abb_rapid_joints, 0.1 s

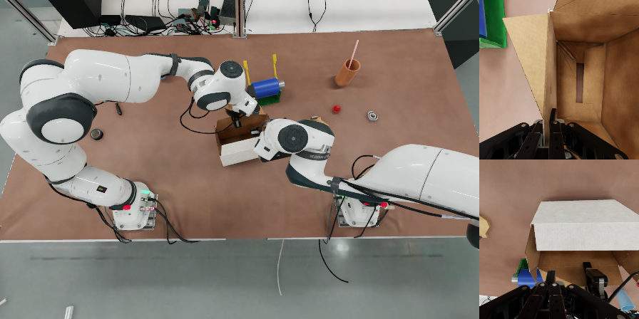R joints 16 -28 54 -146 -6 145 -117, 227 -78 264, 49 10 -87, -22 97 -1, 1. L joints -22 17 -39 -119 15 131 8, 307 36 159, 0 -1 -100, -97 -23 0, 4. Camera -151 9 1051, 30 1 -95, -1 -100 -1
T_ROB_R: MoveAbsJ [16.4,-27.8,54.4,-145.8,-6.1,145.0,-116.8], vmax, fine, tool0;
T_ROB_R: g_MoveTo 1.2;
T_ROB_L: MoveAbsJ [-21.7,16.8,-38.6,-119.2,15.0,131.3,8.2], vmax, fine, tool0;
T_ROB_L: g_MoveTo 3.5;

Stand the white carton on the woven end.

T_ROB_R: MoveAbsJ [16.1,-26.7,54.9,-144.5,-7.0,145.1,-115.8], vmax, fine, tool0;
T_ROB_R: g_MoveTo 1.3;
T_ROB_L: MoveAbsJ [-21.7,16.9,-38.5,-119.8,15.1,131.2,8.0], vmax, fine, tool0;
T_ROB_L: g_MoveTo 0.4;
